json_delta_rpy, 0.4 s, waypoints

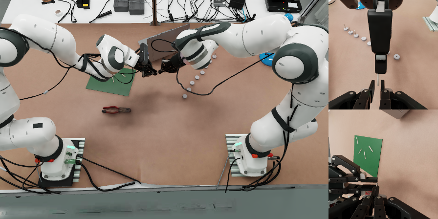R 412 -36 181, 1 70 -71, -1 -71 -70, 3. L 418 -1 163, -1 -71 -70, -100 1 1, 16. Camera -222 -25 1076, 40 -3 -91, -3 -100 2

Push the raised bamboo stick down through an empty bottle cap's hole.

{"right": {"position": {"x": 0.5, "y": -14.0, "z": 10.2}, "rotation": {"roll": -0.4, "pitch": 0.1, "yaw": 0.0}, "grip": 0.00}, "left": {"position": {"x": 0.4, "y": 13.4, "z": 9.7}, "rotation": {"roll": 0.4, "pitch": -0.2, "yaw": -0.5}, "grip": 0.23}}
